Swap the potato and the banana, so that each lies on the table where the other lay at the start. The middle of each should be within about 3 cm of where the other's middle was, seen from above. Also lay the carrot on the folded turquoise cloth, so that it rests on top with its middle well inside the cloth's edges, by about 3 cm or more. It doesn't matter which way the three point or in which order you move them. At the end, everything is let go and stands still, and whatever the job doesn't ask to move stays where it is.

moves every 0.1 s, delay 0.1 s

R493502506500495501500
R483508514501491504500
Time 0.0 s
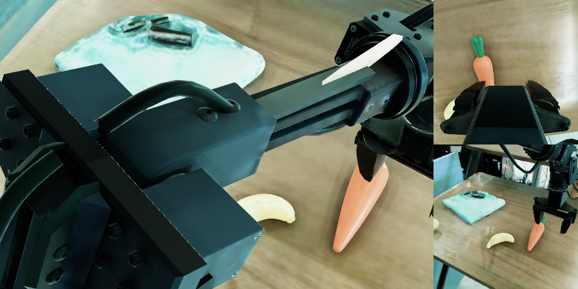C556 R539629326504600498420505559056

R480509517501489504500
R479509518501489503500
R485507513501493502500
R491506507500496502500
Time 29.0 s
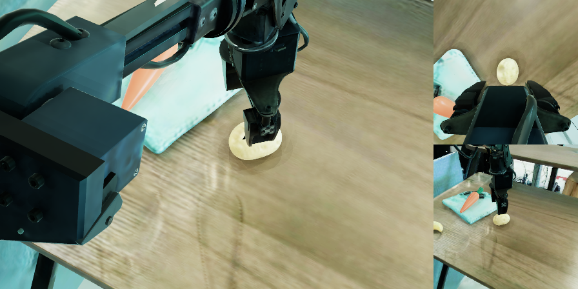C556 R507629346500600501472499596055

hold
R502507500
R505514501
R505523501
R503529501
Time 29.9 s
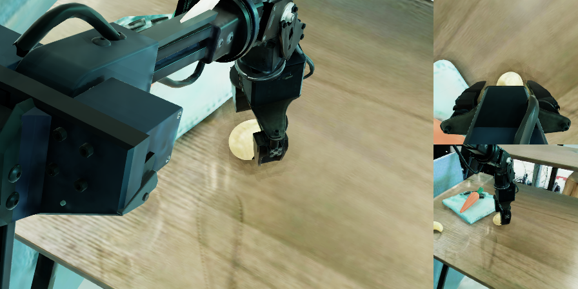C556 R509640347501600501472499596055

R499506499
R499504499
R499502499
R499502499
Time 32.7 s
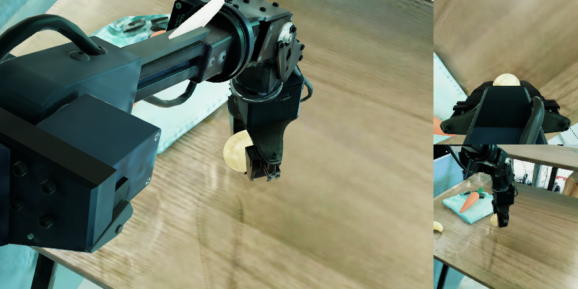C556 R508637335499600499470501595035

R503506472
R502510486
R501511493
R501508499
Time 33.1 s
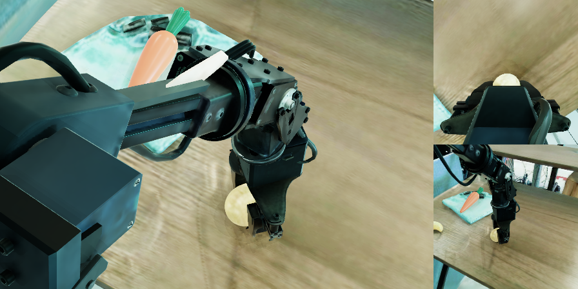C556 R509640328501600501471499596035

R500507500
R500504500
R500502499
R500501499
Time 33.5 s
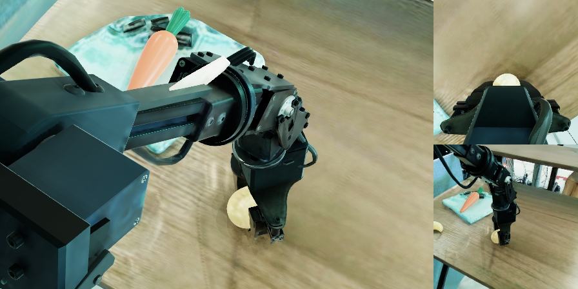C556 R509641328501600501471499596035

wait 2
R500500500500500500521
R500500500500500500521
R500500500500500500518
hold
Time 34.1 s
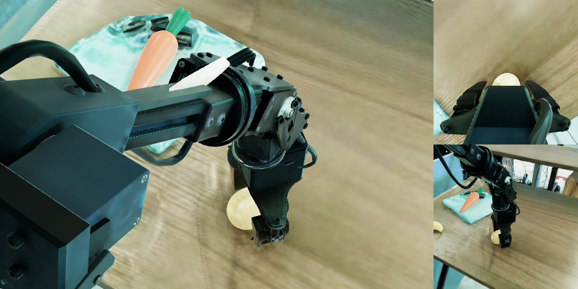C556 R509642328501600501471499596055

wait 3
R500490500
R500479500
R500465500
R501454502
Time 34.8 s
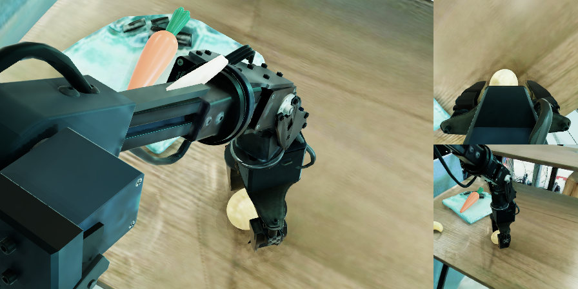C556 R507638326498600497471502596055

R502460503
R502470503
R501484502
R501491502
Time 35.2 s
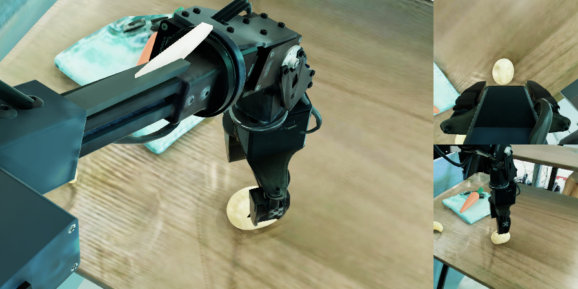C556 R507627327499600499471500596055

R501496501
R501496501
R501496501
R500497500
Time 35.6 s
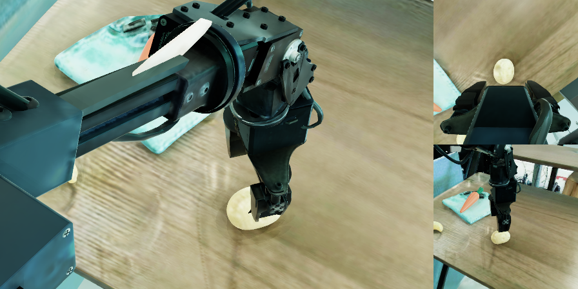C556 R507626327499600499471500596055

hold
hold
hold
hold
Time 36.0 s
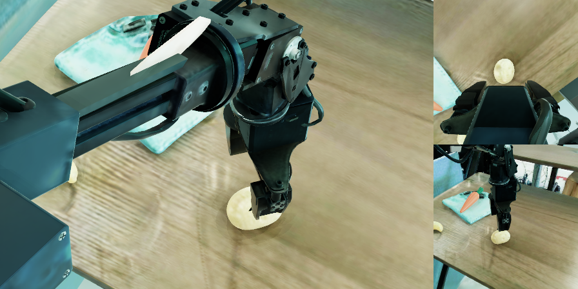C556 R507626327499600500471500596055

hold
hold
hold
hold
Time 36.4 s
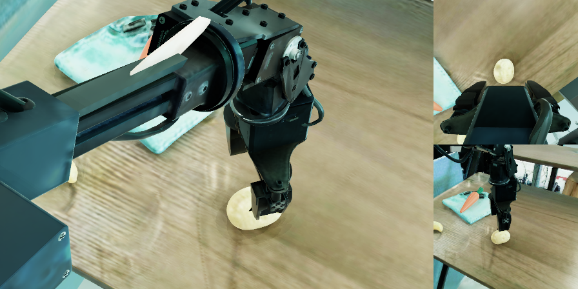C556 R508626327499600500471500596055

hold
hold
hold
hold
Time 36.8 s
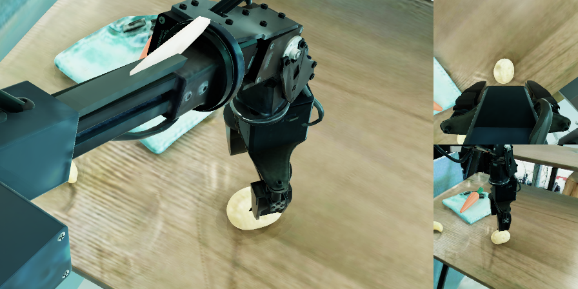C556 R508626327499600500471500596055

hold
hold
hold
hold
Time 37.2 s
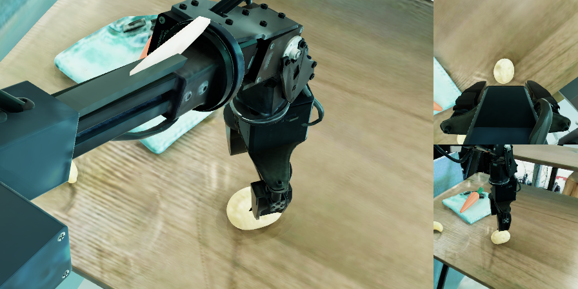C556 R508626327499600500471500596055

done
